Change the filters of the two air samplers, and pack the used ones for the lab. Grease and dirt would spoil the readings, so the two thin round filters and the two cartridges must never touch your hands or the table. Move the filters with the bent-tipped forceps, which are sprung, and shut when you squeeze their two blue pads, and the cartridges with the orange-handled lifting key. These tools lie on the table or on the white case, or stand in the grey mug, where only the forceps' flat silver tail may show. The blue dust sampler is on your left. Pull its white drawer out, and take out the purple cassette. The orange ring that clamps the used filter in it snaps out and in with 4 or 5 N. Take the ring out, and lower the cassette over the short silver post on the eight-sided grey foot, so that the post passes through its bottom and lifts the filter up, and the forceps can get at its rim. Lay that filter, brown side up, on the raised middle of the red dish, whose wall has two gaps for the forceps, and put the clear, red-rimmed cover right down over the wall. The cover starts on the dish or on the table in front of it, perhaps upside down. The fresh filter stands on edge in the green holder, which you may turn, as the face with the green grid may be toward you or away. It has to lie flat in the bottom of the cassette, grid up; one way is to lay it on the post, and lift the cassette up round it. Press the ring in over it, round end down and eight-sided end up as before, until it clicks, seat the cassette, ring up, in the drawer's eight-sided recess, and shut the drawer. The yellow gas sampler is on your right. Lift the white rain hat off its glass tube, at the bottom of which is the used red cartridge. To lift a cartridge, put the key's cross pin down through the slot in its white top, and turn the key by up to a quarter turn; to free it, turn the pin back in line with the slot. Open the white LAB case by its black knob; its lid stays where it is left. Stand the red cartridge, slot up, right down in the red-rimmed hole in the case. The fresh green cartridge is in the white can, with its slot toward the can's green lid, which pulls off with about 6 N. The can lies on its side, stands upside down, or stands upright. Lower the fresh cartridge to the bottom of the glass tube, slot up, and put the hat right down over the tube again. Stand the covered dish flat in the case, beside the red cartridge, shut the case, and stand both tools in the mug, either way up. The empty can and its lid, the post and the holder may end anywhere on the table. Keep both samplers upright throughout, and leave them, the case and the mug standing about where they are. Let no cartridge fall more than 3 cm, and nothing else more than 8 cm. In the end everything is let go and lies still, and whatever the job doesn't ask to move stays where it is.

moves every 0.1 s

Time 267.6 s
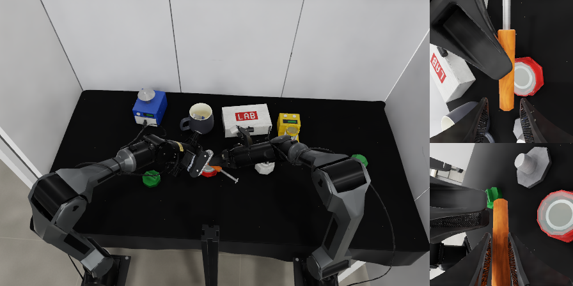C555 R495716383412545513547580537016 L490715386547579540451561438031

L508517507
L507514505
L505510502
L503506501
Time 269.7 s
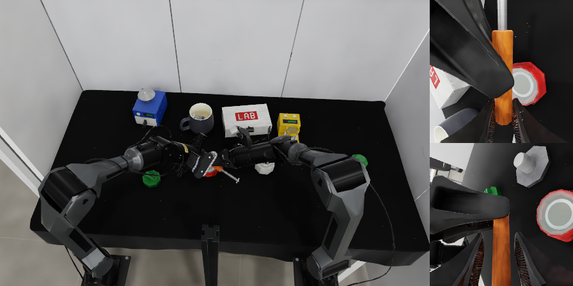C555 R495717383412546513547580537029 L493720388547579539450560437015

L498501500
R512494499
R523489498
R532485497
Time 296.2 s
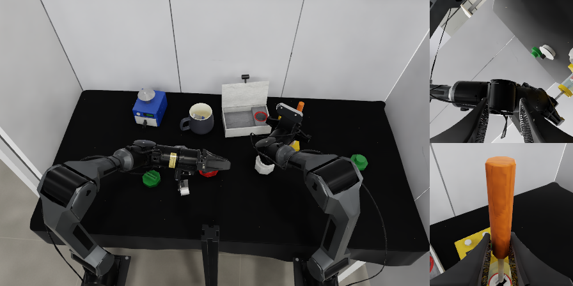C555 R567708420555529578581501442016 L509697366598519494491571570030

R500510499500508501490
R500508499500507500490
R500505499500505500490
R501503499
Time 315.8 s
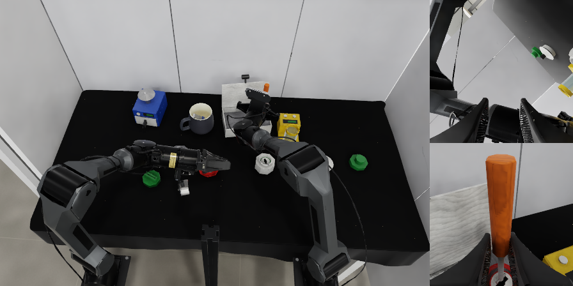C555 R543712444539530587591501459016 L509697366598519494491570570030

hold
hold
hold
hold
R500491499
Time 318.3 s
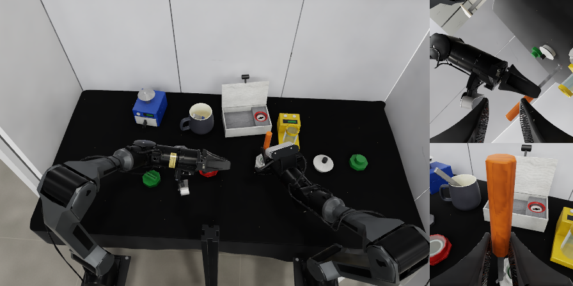C555 R536704386465529589593501537016 L509697366598519494491570570030

R499511467499488500490
R500509476499491500490
R499509478499492500490
R500509479499492500490
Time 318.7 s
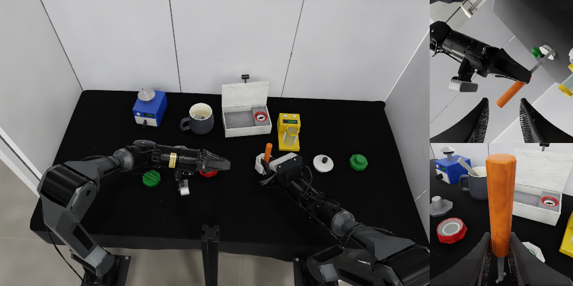C555 R535706377455529584588500547016 L509697366598519494491570570030

R500509479499493501490
R499506486499495501490
R498503489500495501490
R499502490500496502490
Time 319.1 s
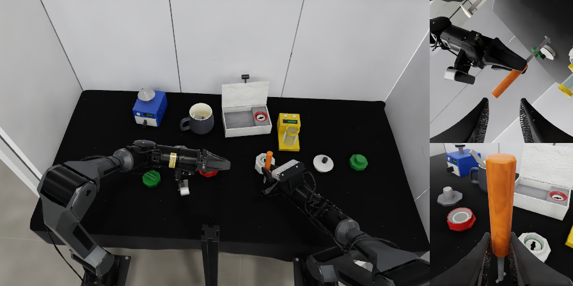C555 R535708372450530581585500553016 L509697366598519494491570570030

R498503489500496502490
R498503489500496502490
R499502490500497502490
R498502491500496502490
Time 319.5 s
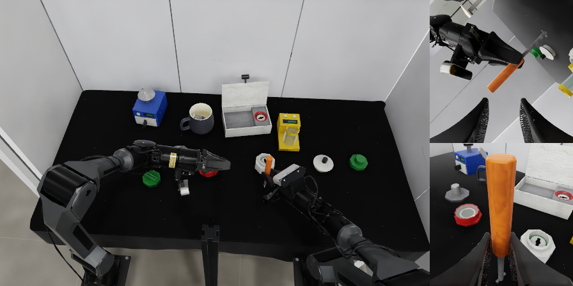C555 R535708369447530579583499556016 L509697366598519494491570570030

R498503491499496502490
R498502493499497502490
R498502495499498502490
R499501498
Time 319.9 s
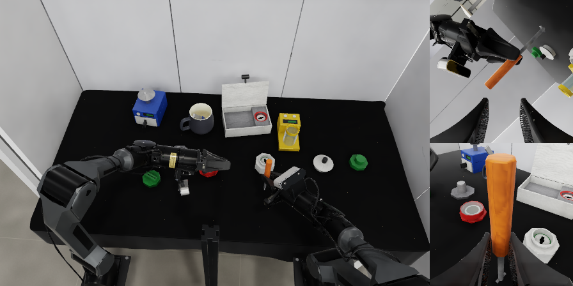C555 R535709367444530577581499559016 L509697366598519494491570570030

hold
hold
hold
hold
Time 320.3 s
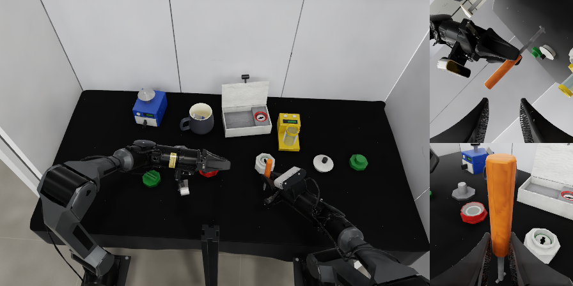C555 R534708367444529577581500559016 L509697366598519494491570570030

hold
hold
hold
R502494513
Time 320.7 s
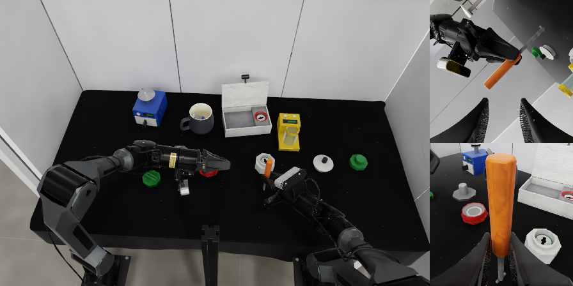C555 R535708367444529577581501559016 L509697366598519494491570570030

R505487526
R505482534
R504486538
R505493541
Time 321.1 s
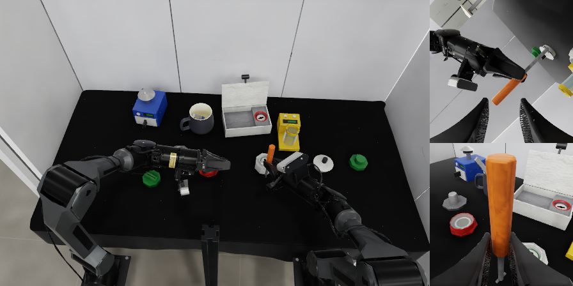C555 R537704378444529577581502558016 L509697366598519494491570570030

R506497541
R505503538
R505507534502499498490
R504509529502499498490
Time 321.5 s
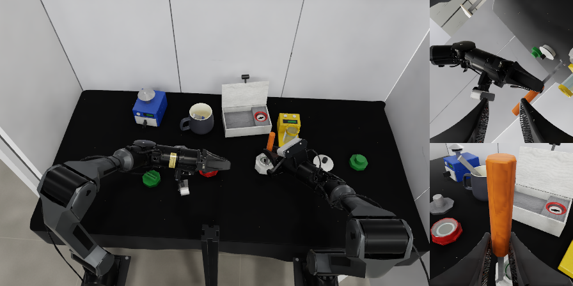C555 R539707389443531576581503559015 L509697366598519494491570570030

R504507525
R503505521
R502501514
R502499509
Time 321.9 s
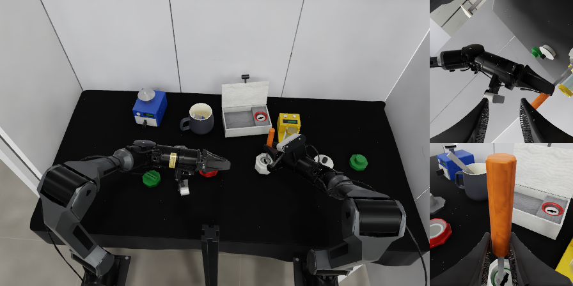C555 R539710394443531576581502559015 L509697366598519494491570570030

R501497505
R501497504
R500500504502494499490
R500504503502488499490
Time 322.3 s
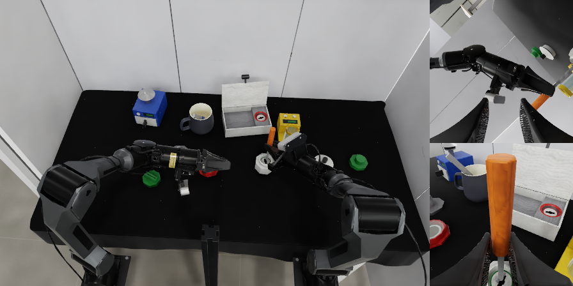C555 R540710395443530576580502559015 L509697366598519494491570570030

R499504501501489499490
R497506499500488500490
R498506499500487500490
R499505500500489500490
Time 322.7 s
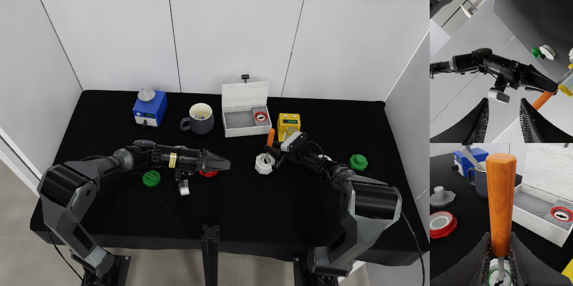C555 R540712395432530567570501571015 L509697366598519494491570570030

R498506499500488500490
R498507499500487500490
R499506499500489500490
R499504499500493500490
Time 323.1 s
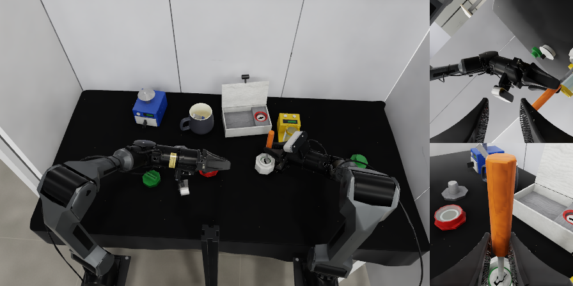C555 R539714395424530558561501580015 L509697366598519494491570570030

R499502499500497500490
hold
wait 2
R500501501
R499502502
